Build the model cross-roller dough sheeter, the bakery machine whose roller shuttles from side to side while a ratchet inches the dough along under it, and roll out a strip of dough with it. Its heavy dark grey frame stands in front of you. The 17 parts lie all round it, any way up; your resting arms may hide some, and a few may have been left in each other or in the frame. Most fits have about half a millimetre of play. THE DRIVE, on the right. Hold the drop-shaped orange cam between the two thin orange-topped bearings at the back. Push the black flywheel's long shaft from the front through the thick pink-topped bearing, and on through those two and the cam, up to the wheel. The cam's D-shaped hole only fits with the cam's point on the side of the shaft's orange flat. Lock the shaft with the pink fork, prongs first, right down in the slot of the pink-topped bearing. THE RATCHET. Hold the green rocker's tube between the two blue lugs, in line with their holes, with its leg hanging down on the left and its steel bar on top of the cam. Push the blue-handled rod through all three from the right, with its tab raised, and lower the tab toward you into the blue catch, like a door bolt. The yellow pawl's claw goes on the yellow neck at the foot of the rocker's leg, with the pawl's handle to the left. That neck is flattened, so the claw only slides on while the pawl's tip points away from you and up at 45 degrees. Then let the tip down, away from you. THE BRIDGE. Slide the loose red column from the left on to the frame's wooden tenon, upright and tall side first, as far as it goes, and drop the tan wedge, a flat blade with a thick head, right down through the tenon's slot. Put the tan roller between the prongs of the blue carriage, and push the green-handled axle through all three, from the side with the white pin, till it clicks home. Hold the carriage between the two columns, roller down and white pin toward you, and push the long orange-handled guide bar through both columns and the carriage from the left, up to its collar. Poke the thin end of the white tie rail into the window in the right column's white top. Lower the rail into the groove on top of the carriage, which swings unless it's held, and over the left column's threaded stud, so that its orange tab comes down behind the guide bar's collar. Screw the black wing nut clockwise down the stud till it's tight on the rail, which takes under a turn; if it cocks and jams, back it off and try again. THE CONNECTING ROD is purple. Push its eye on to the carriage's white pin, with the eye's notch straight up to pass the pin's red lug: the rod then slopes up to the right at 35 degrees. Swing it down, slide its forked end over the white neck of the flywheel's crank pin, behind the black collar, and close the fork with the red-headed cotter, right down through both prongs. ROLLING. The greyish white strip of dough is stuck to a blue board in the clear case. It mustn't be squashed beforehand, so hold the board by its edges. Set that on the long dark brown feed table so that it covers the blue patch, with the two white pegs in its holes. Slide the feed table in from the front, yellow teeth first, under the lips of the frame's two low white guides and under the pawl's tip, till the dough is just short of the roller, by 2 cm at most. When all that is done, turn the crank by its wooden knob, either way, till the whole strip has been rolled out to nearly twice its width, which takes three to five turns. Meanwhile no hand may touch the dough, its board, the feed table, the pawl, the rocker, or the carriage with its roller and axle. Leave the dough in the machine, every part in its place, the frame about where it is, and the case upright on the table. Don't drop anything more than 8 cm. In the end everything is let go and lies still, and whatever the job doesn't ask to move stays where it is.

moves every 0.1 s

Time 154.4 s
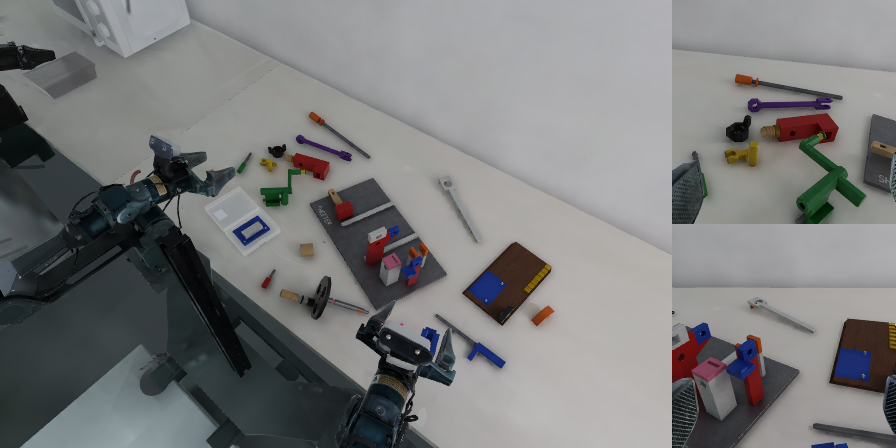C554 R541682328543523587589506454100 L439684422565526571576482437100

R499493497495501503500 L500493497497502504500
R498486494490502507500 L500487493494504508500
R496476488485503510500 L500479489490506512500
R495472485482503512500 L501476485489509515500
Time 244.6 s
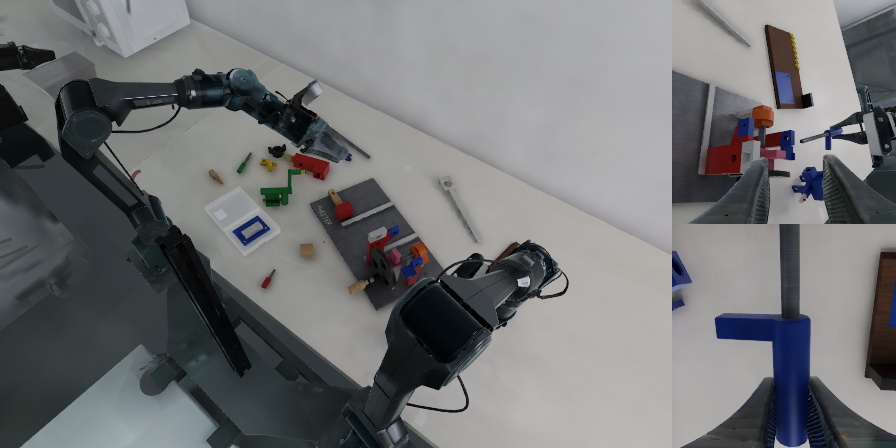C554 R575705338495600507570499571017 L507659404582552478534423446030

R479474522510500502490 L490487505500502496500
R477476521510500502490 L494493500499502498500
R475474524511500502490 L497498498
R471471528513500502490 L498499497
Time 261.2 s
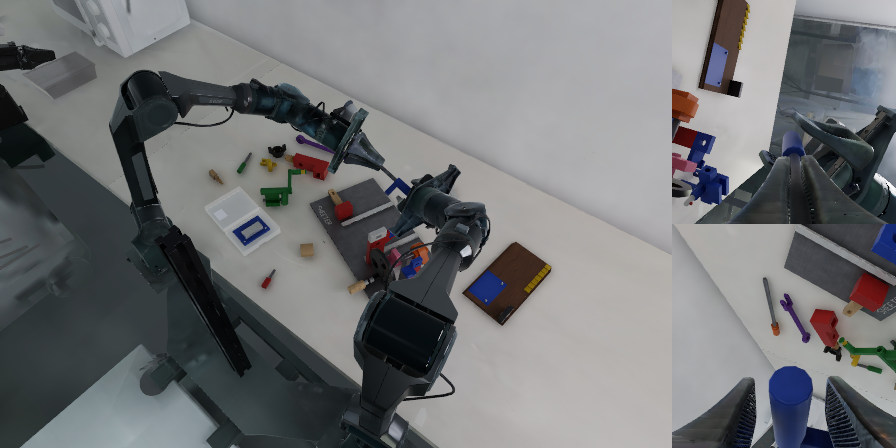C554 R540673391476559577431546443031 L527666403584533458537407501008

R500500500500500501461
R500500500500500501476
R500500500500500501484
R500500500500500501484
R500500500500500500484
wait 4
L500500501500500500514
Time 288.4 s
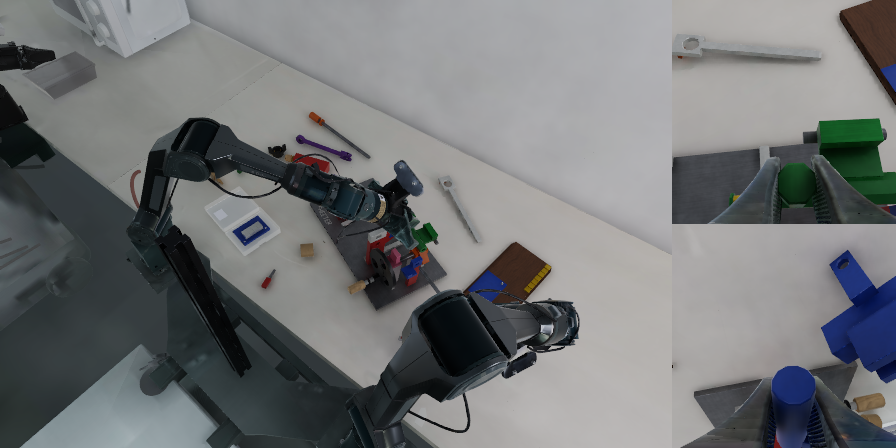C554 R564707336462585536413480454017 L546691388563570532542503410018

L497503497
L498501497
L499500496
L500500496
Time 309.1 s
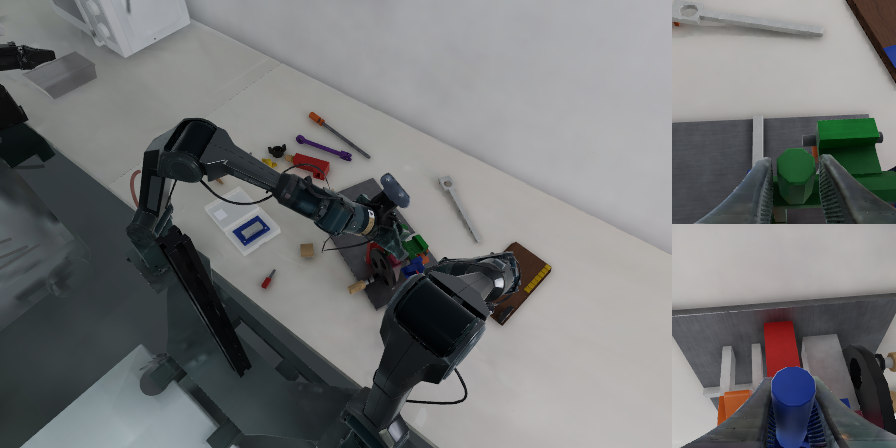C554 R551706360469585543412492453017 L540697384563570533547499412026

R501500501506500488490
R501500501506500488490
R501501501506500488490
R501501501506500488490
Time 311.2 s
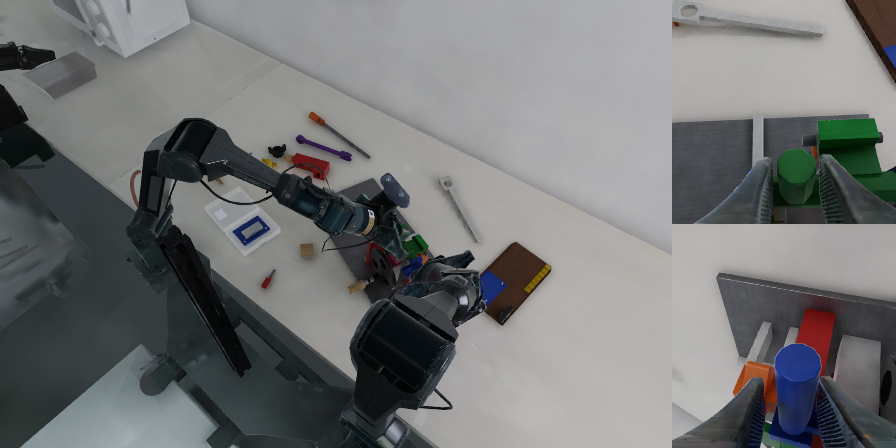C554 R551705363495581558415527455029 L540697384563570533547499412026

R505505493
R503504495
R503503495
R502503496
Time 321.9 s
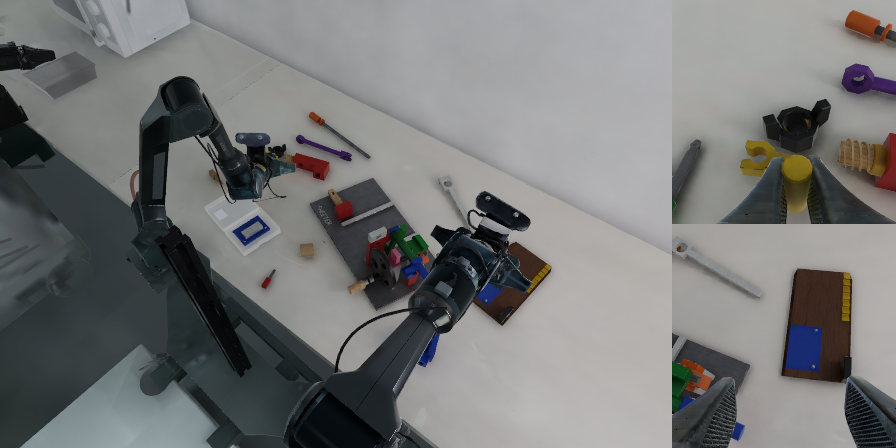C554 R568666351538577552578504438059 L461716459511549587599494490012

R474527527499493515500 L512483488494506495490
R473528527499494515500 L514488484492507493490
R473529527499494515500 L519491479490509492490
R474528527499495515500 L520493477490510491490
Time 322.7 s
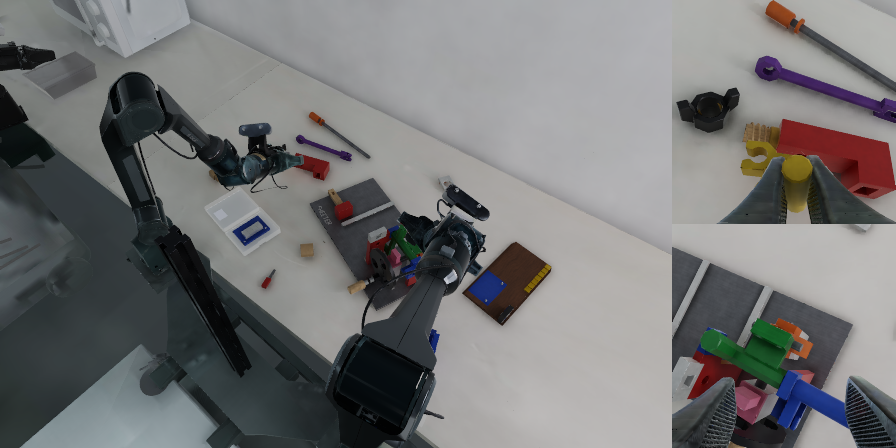C554 R551682367506585552580527447059 L472708450535557574593471479012

R475522532500497514500 L522496474486508489490
R477521531500497513500 L522495475487508489490
R477520530499497513500 L527493474485507488490
R476520530499497512500 L531491473482507487490
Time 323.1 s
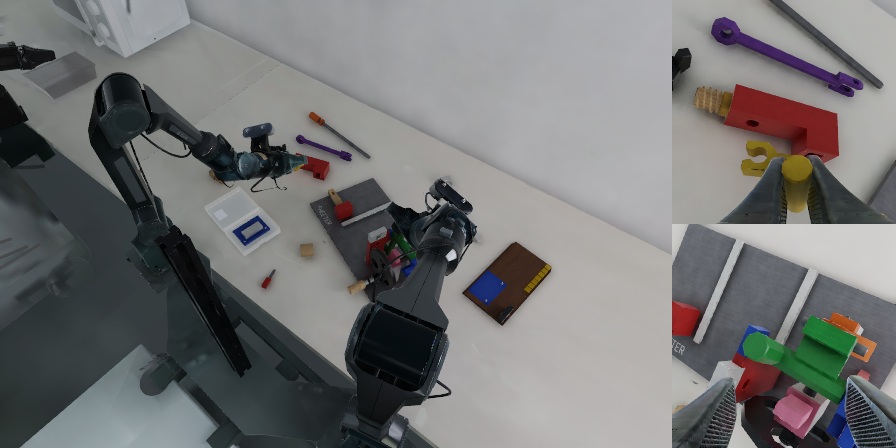C554 R543689376491586551577538449059 L479706443547562563587456479012

R483514521500498509500 L535491471479506486490
R491508512500499505500 L537492471477505486490
R498504506 L538492473477503488490
R500502504 L539492474476502489490
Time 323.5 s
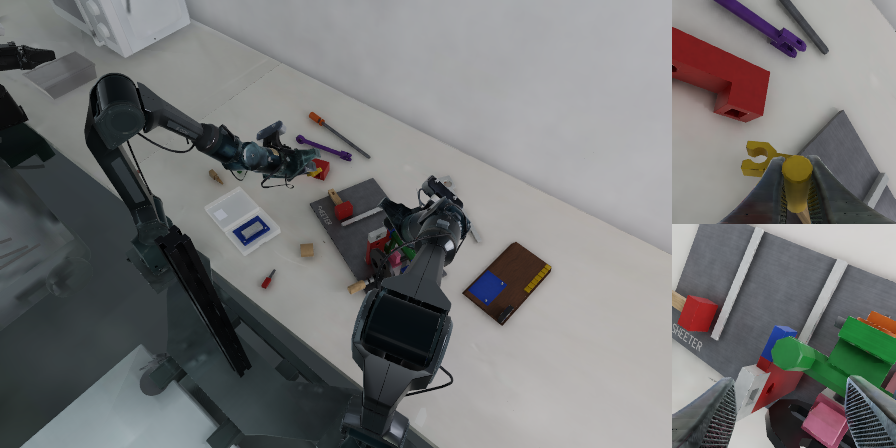C554 R539691379486585550576542450059 L491703436559567546578439489012

R501503503 L540494475476502491490
R501503503 L541497474475501492490
R501502503 L529500479482502496490
R500501502 L529500478483502497490
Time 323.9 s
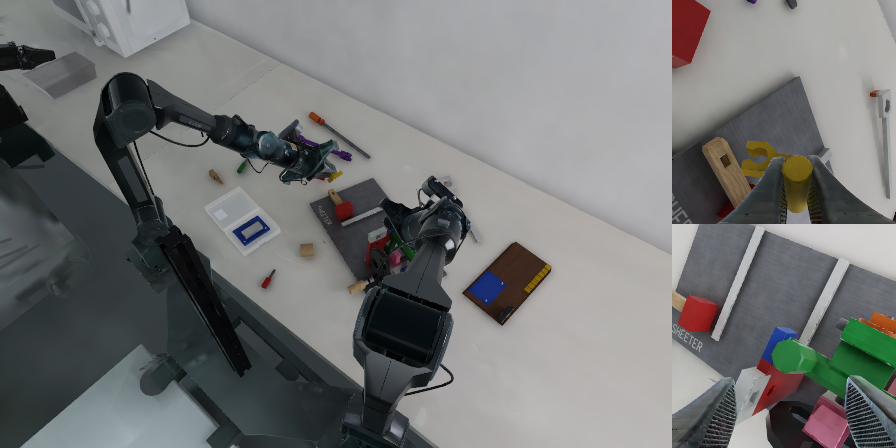C554 R539692380485585550576542450059 L503701431564570532572431505012

L533500476482503497490
L530500478483503497490
L532500475482503497490
L534500473481504497490
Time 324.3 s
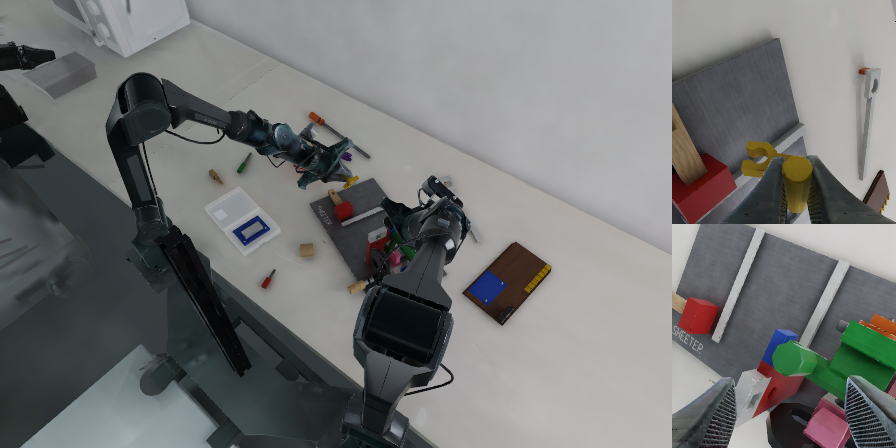C554 R539692380486585551576542450059 L513701427567572519569430517012

L533500473483504497490
L533500470482504498490
L535501467481504499490
L534501466481504500490
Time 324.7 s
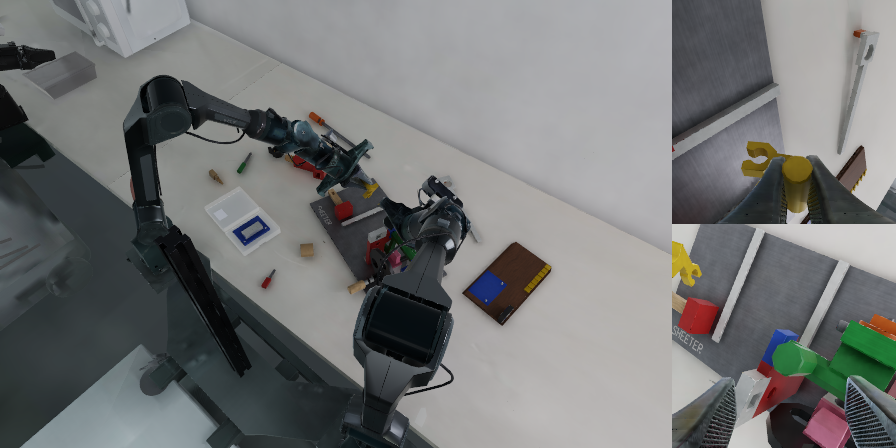C554 R539692380486585551576542450059 L525701420570572505567432530012

L532503462482505501490
L530505460483506502490
L528505459483507502490
L520504468487506502490
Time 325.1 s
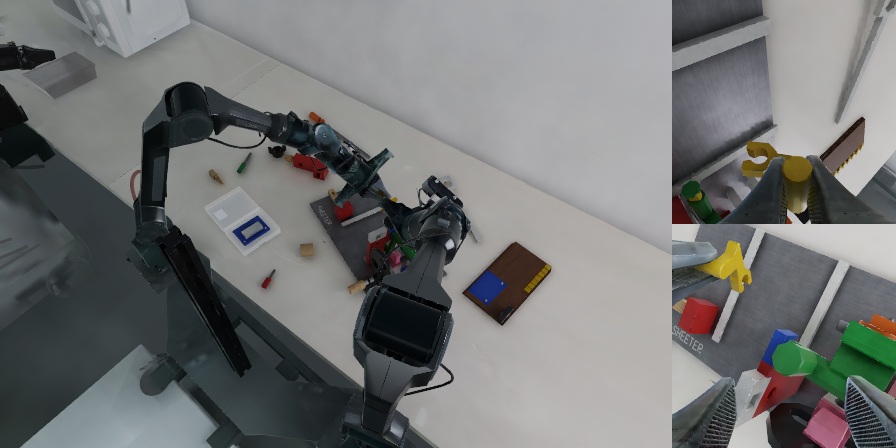C554 R539692380486585551576542450059 L535703411569572491569439538012

L512506470490505502490
L508507471491504501490
L506508471491505501490
L505507473492505501490
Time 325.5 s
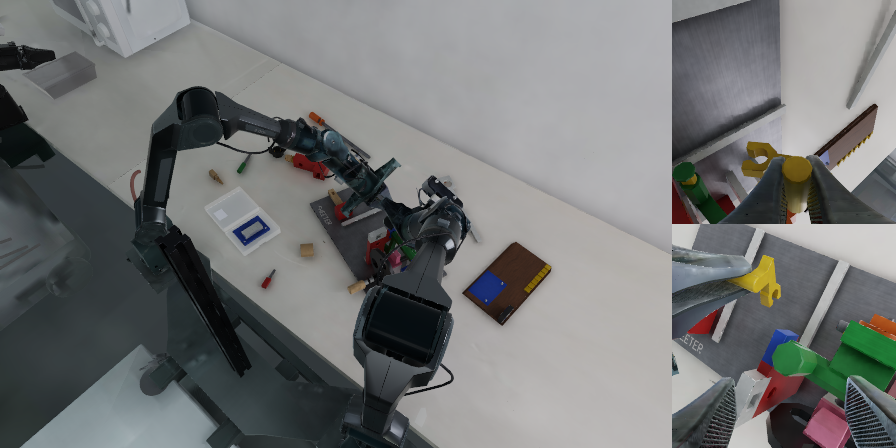C554 R539692380486585551576542450059 L537706406568572485570443542012

L501505478495505501490
L497504482497504500490
L495504484498503500490
L493506486498503500490
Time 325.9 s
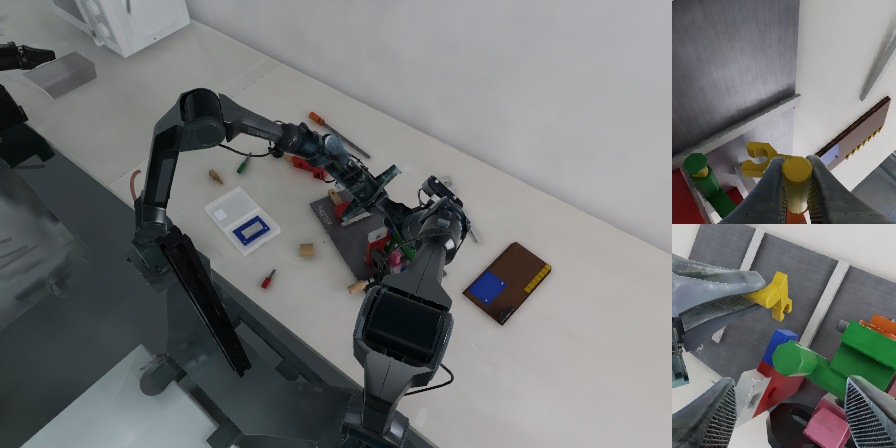C554 R539692380486585551576542450059 L537708402567572481572445542012

L493505486498503500490
L493504488
L495501490
L497498491
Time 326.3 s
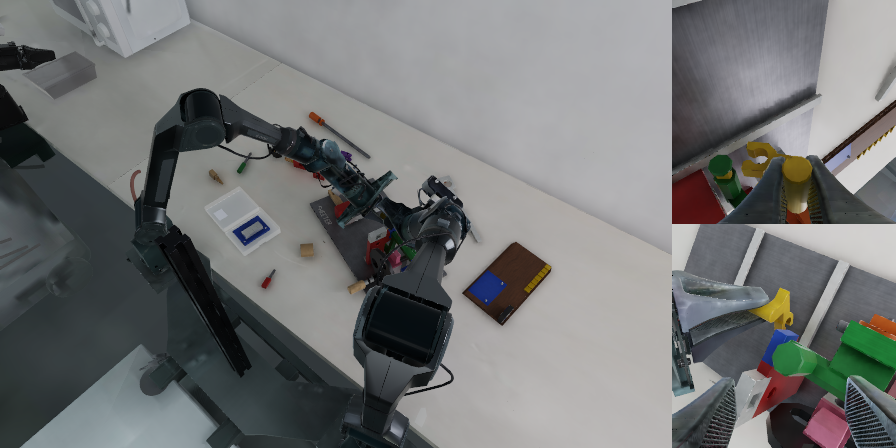C554 R539692380486585551576542450059 L535711401566572480572446542012

L499495492
L500495492
L500495492
L500495492
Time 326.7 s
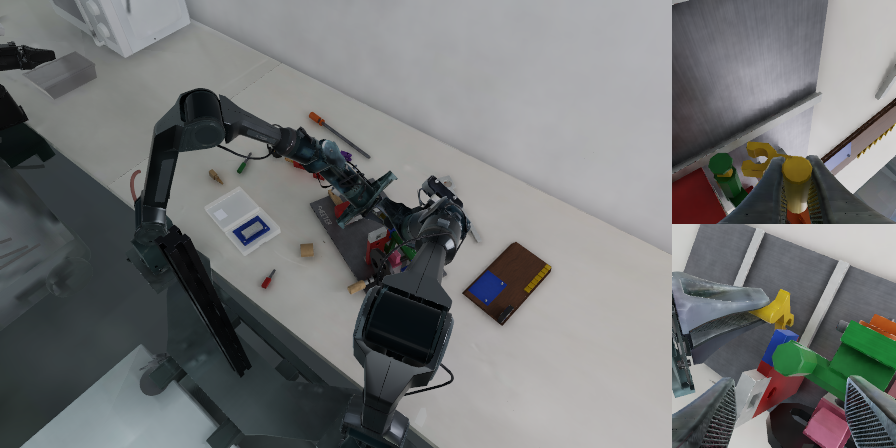C554 R539692380486585551576542450059 L535710400566572480572445542012

L499496493
L499497495
L499499497
hold
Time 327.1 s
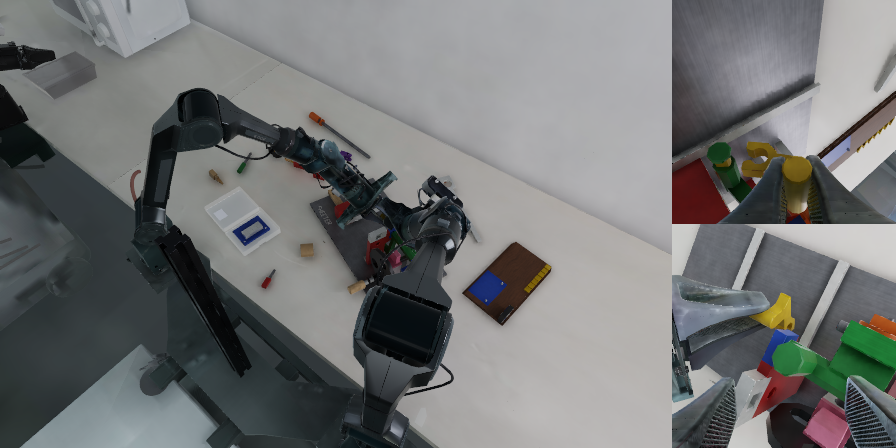C554 R539692380486585551576542450059 L535709399567571479572445541012

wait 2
L501500499500500501490
L502499498500500502490
L502499498
L502499500
hold
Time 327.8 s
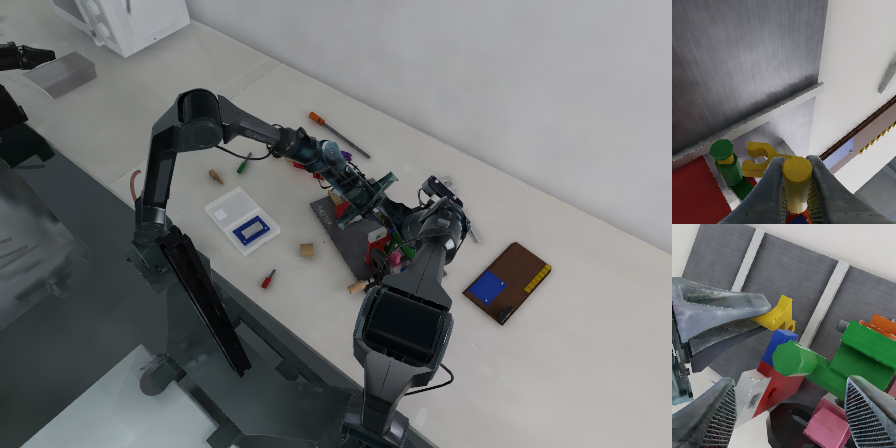C554 R539692380486585551576542450059 L535709399566573480573446542012

hold
hold
hold
hold
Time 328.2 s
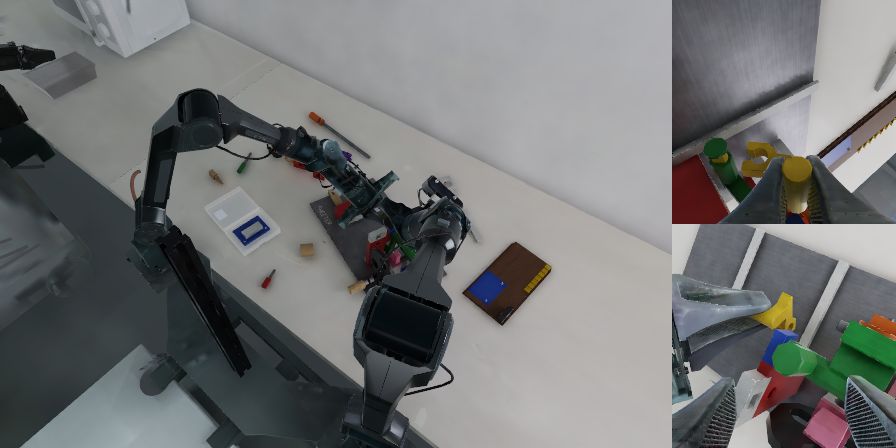C554 R539692380486585551576542450059 L535708399566572480573445541012

hold
hold
hold
hold
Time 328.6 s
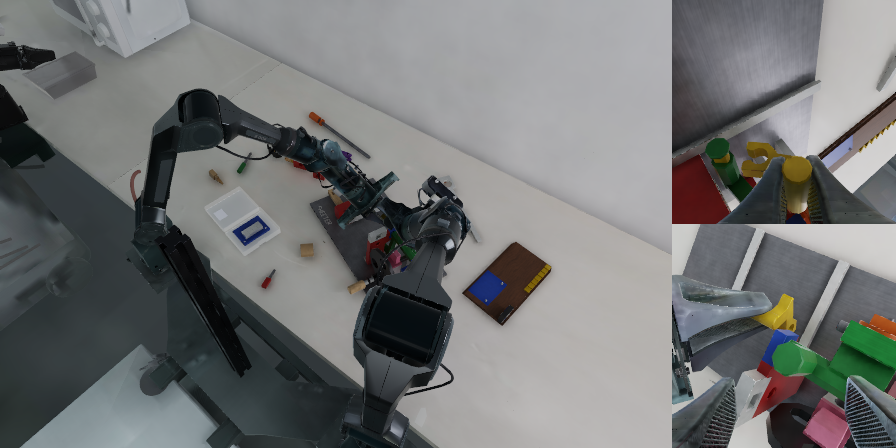C554 R539692380486585551576542450059 L535709399566573479573446541012

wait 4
L500500500500500501490
hold
hold
L497503499
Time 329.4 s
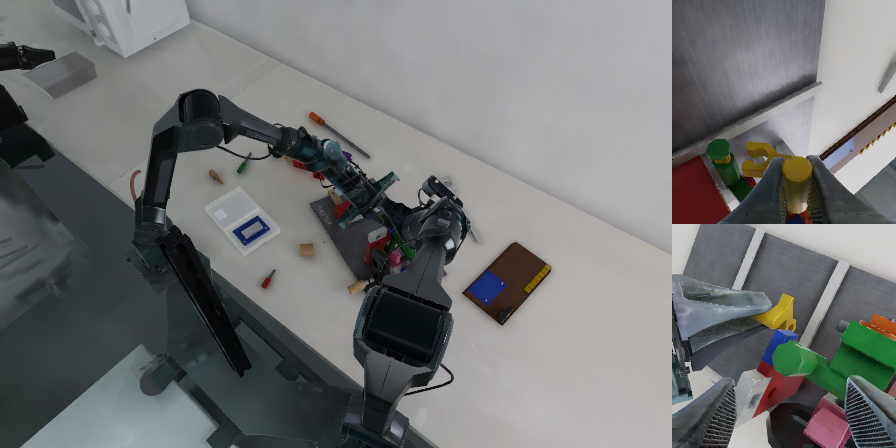C554 R539692380486585551576542450059 L535709399565573479573446541012

L495505497
L494507496
L493508496
L493507496
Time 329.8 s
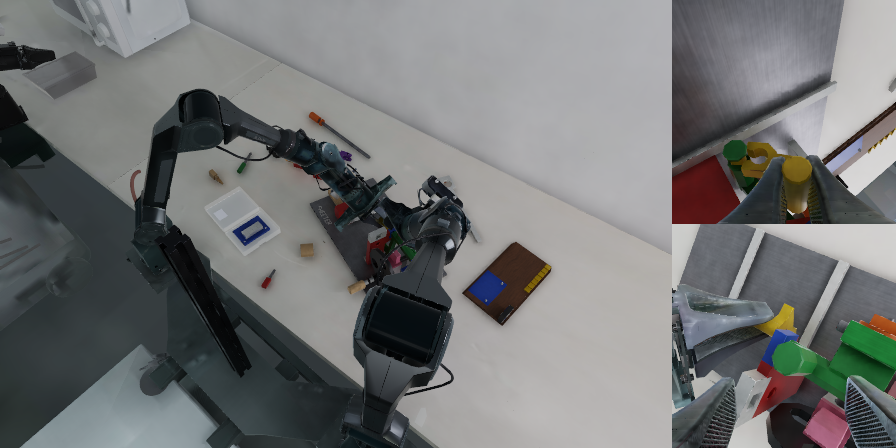C554 R539692380486585551576542450059 L534711398565573478574447542012

L493506496
L494506497
L492508495
L491510494
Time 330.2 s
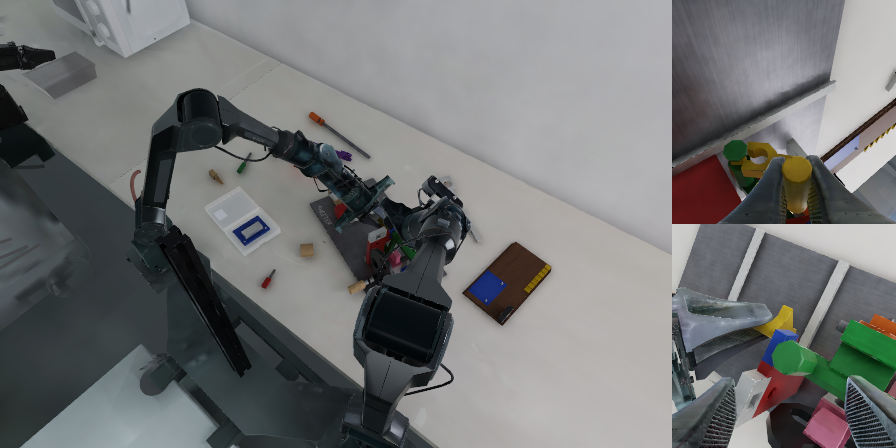C554 R539692380486585551576542450059 L533711397566572479572446543012

L490510494501501502490
L491510495501502503490
L492510495501502503490
L492510495501502503490
L492510495501502503490
L492510495501502503490
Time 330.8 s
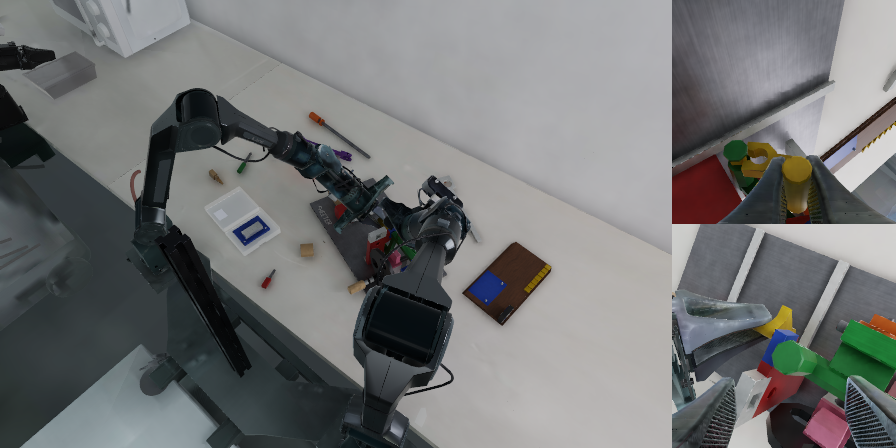C554 R539692380486585551576542450059 L533711397567571479572445543012

L492510496501502503490
L493510496501502503490
L494508496501502503490
L495508497
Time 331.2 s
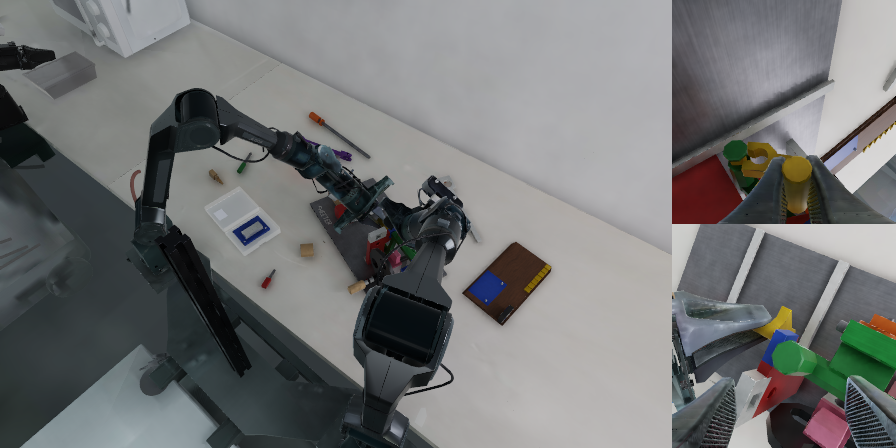C554 R539692380486585551576542450059 L533711397567572480572444542012

L495508497
L495508497
L495508497
L495508497
L495508497
L495508497
L495508497
L495508497
L495508497
L497506498
L498504500499500502490
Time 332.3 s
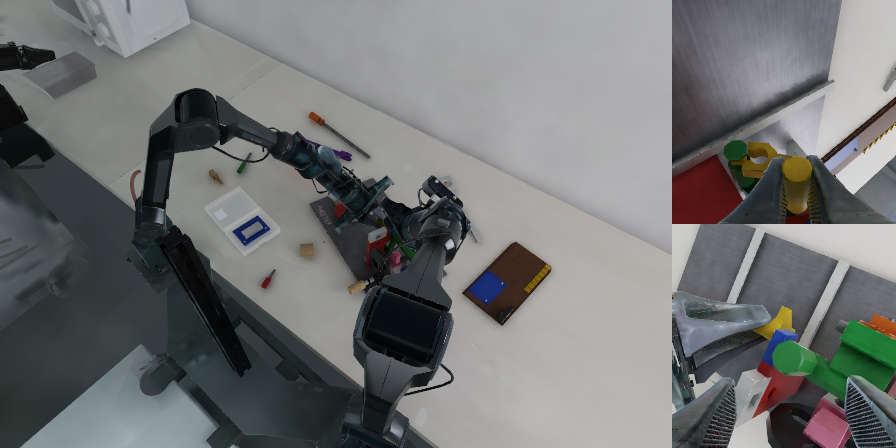C554 R539692380486585551576542450059 L533711397567572481572445542012

L500502501
L501501502
L503499502
L510489507499498498490
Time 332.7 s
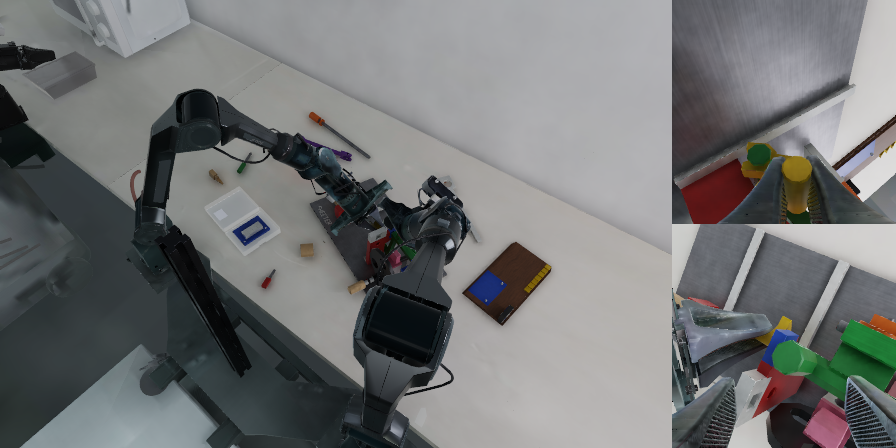C554 R539692380486585551576542450059 L531713396563575479575448540012

L512487508500498497490
L513486508499498497490
L513486508499497497490
L512486508499497497490
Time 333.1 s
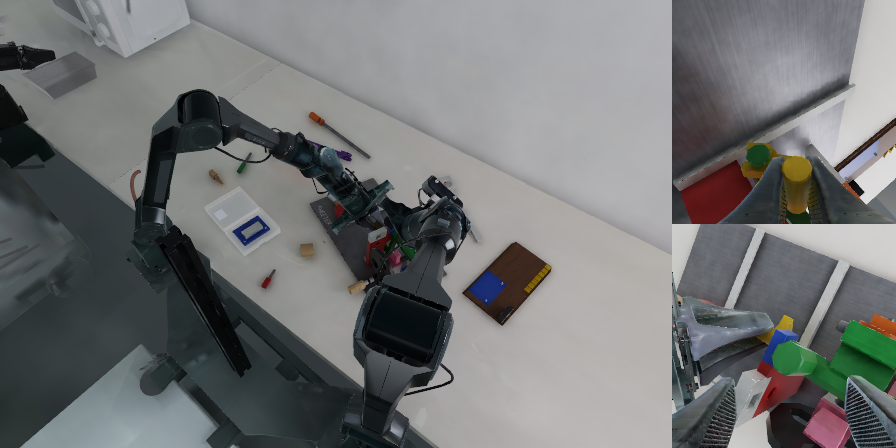C554 R539692380486585551576542450059 L531713397562576479576448538012

L511486508499496496490
L511486507499497496490
L511486507499497496490
L511486507499497496490
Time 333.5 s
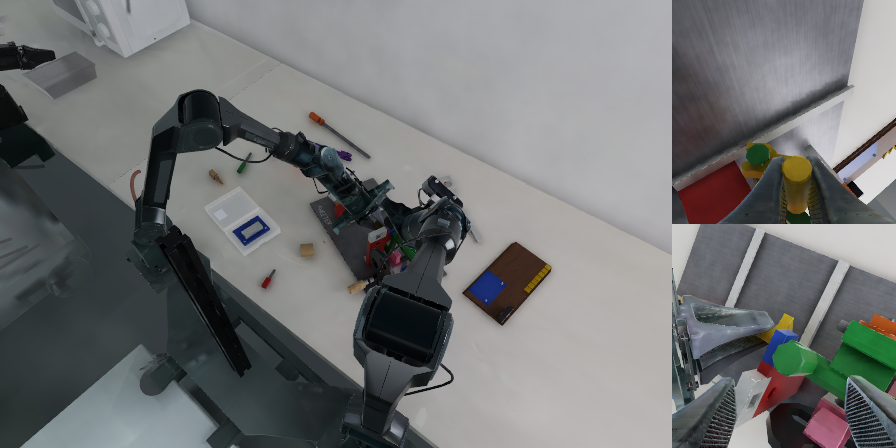C554 R539692380486585551576542450059 L532713397562576479576448539012

L510487507499497496490
L508490506499497497490
L505493503499498498490
L502496502
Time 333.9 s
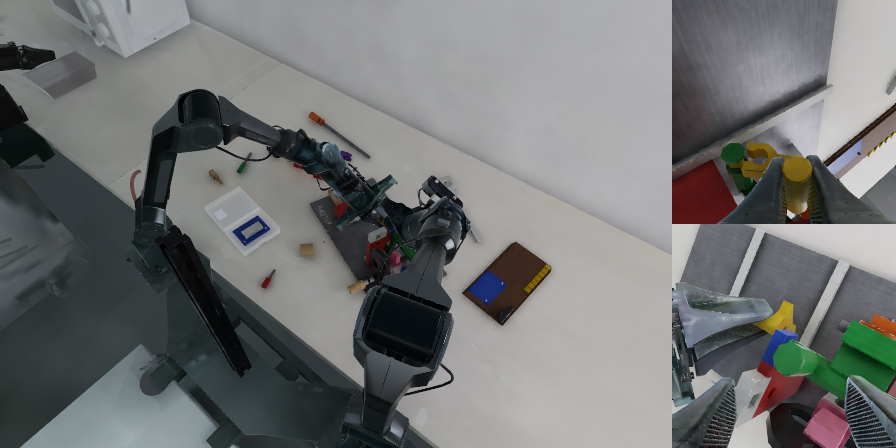C554 R539692380486585551576542450059 L534711398564574480574446540012

L501498501
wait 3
L499499500
L499500499501501500490
hold
hold
L497502498
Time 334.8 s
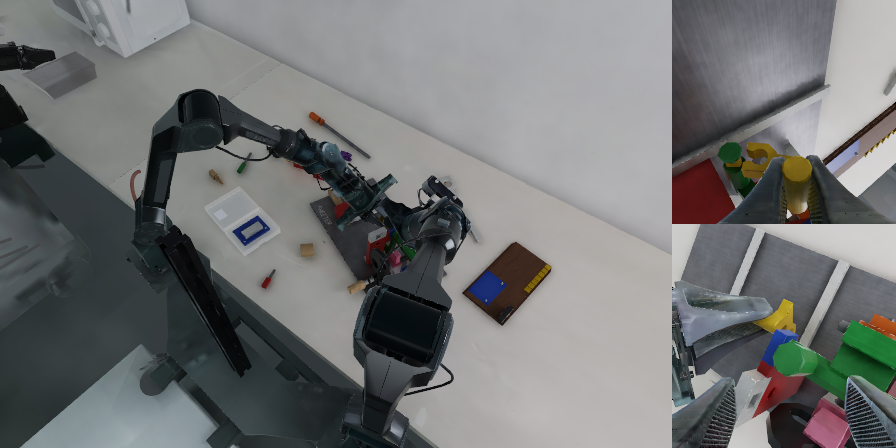C554 R539692380486585551576542450059 L534710398565574480574446541012

L495505497
L493507496
L492508495
L494506496
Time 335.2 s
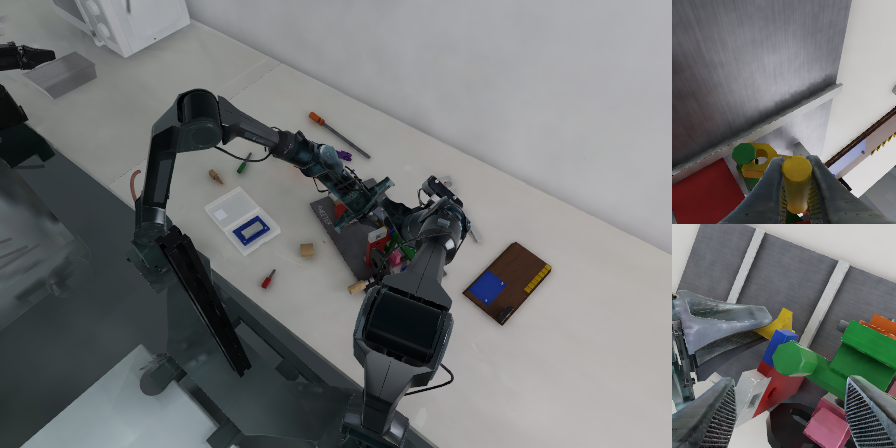C554 R539692380486585551576542450059 L532712397564574479574447541012

L495506495
L495505495501502500490
L495506494
L496504495
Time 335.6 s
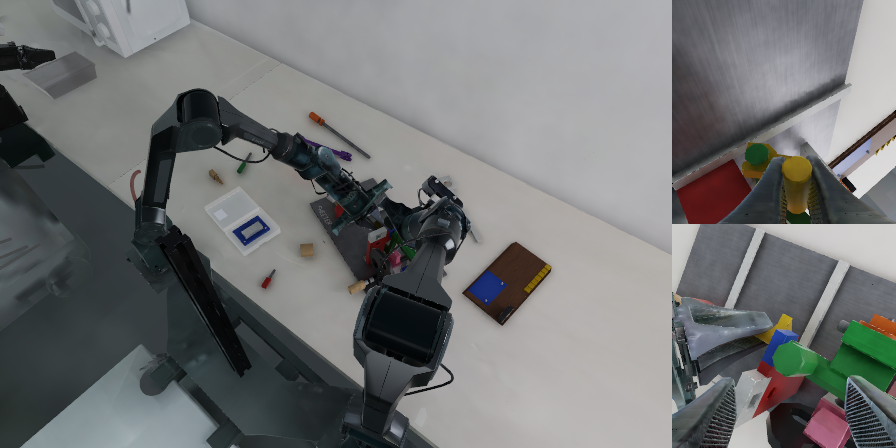C554 R539692380486585551576542450059 L531713397565573479574447541012

L497503496
L497502496
L498502496
L498502496
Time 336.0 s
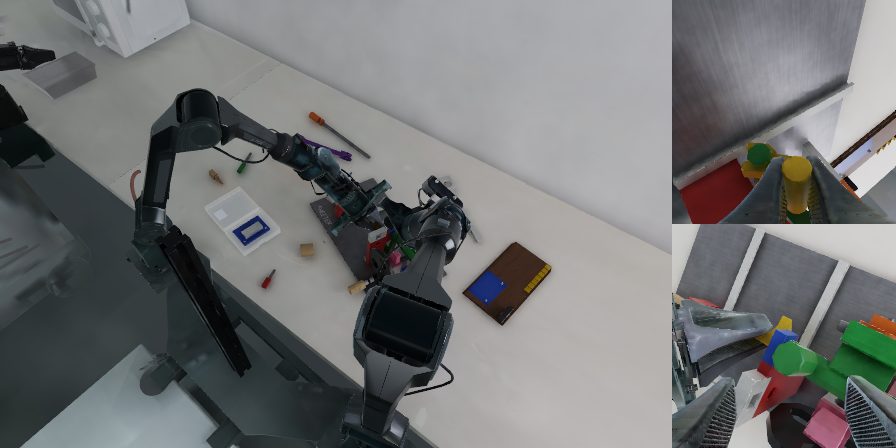C554 R539692380486585551576542450059 L531713397565573479574446540012

L498502497
L498502497
L498502498
L499502499
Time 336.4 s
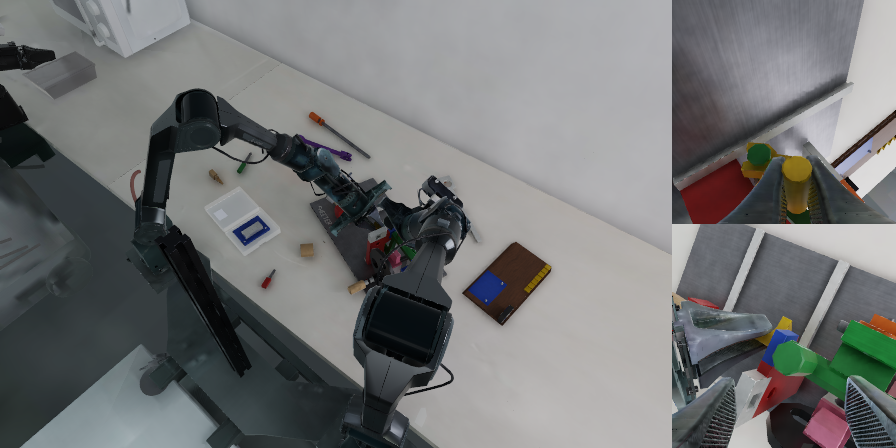C554 R539692380486585551576542450059 L531713396565573480574446540012

L499502499
L499502499
L499502499
L499502499
L499502499
L499502500
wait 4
L500502500497500505490
L502502501495500509490
L503501502493500513490
L503501503491501514490
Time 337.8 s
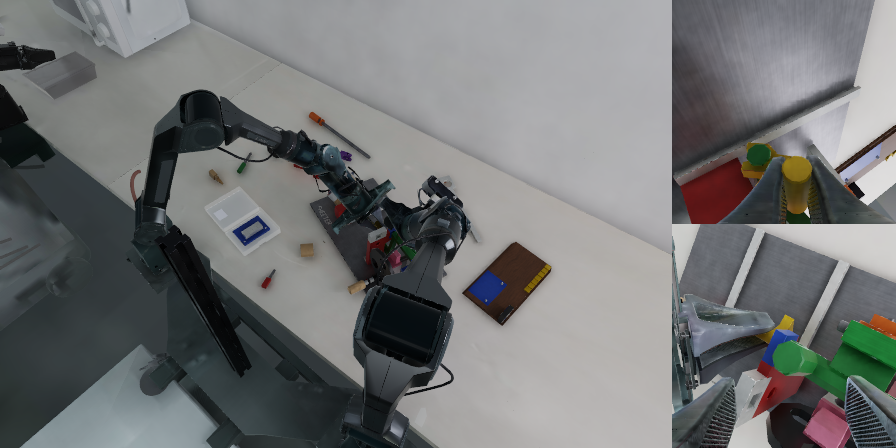C554 R539692380486585551576542450059 L532713397558578476578454541012

L502502502491500514490
L502501502491500514490
L502501502492500514490
L502501502492500515490
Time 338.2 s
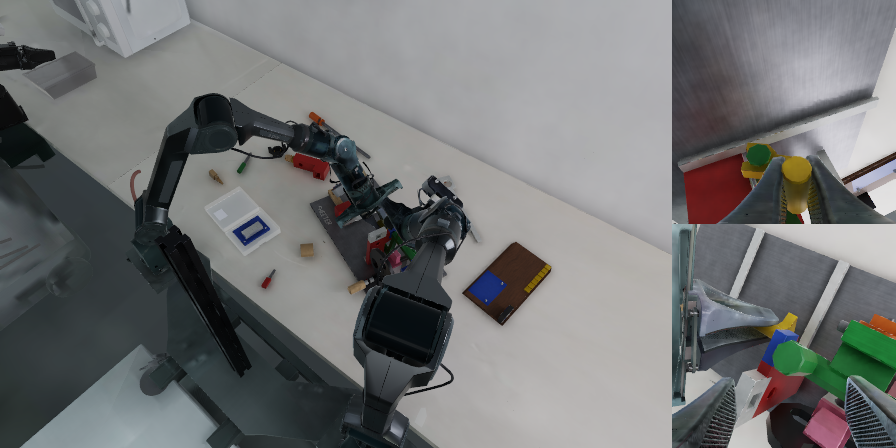C554 R539692380486585551576542450059 L533714397546583469585469544012

L502501502492499515490
L502501502492499515490
L501501502494499510490
L500500501496499506490
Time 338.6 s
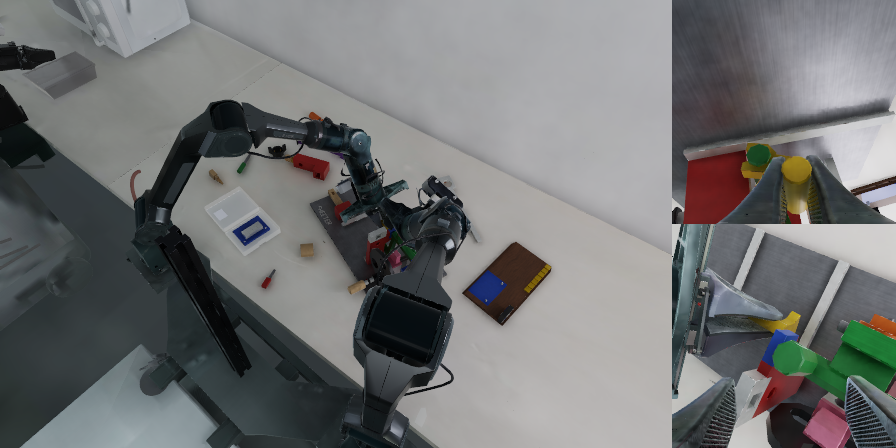C554 R539692380486585551576542450059 L533714398535586463587484546012

L500500501498499502490
hold
hold
hold
L501499501500499501514
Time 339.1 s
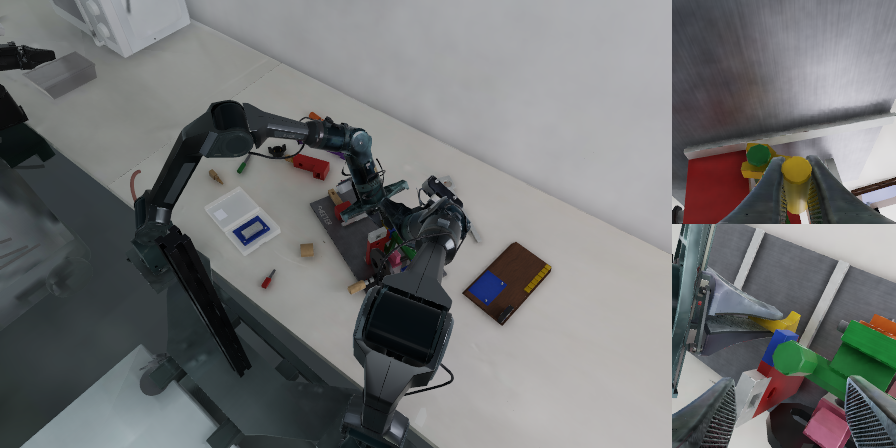C554 R539692380486585551576542450059 L533715398535586462587485546013

L501498501501499500514
L502498501502499500511
L503496501
L503496501
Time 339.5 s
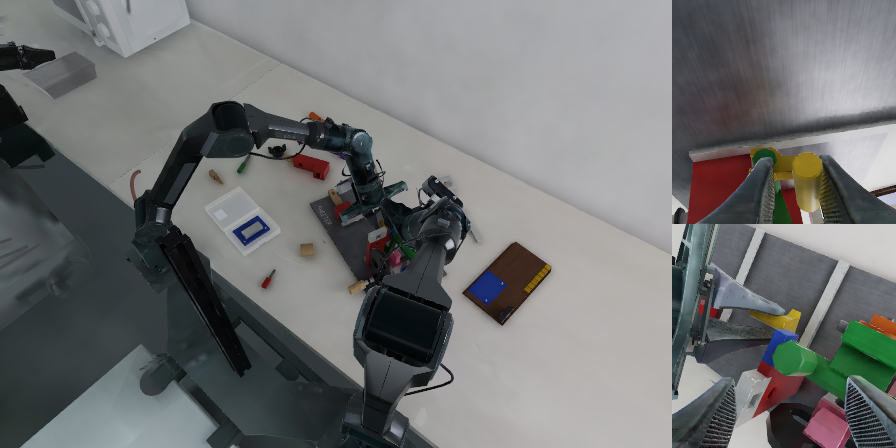C554 R539692380486585551576542450059 L533715397533587463587487547025

L504496501
L504495501
L504495501
L503496501
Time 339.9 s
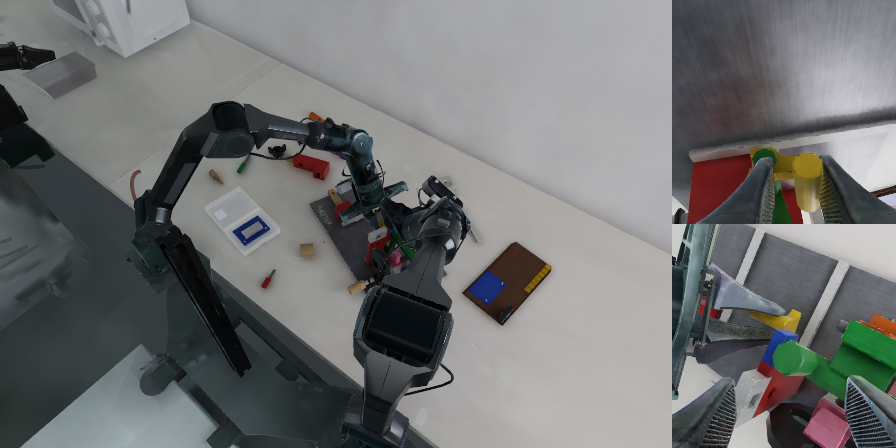C554 R539692380486585551576542450059 L533715397533587463588487546025

L503496501
L502497501
L502497501
L502497501
L501498501
hold
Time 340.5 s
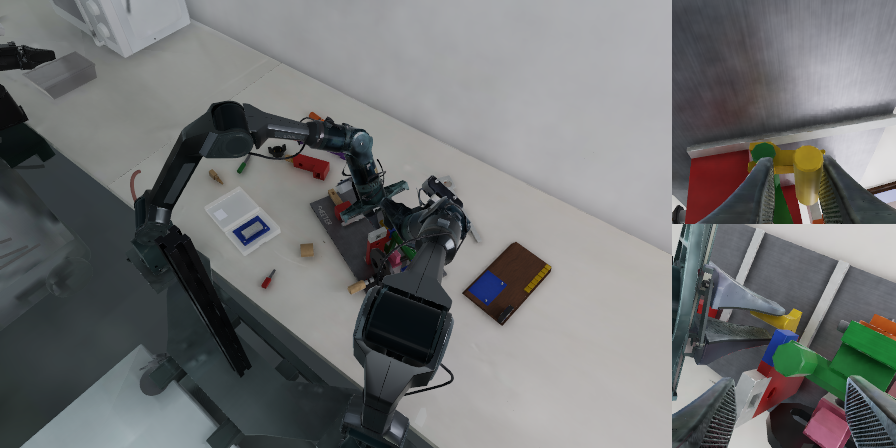C554 R539692380486585551576542450059 L533714397534587463587486546025

hold
hold
hold
hold
